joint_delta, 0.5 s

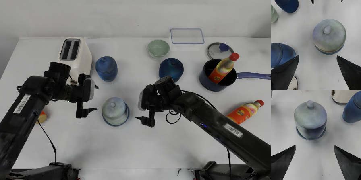R joints 38 86 69 -37 -24 -37, 267 -13 147, 14 66 -74, 99 -16 5, 88. L joints -7 82 77 -66 28 83, 296 175 180, 20 -50 -84, -97 3 -25, 88. Camera 49 1 758, 44 1 -90, 0 -100 -1

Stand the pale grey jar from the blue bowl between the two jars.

R542492485546541560500 L496449438508486515500
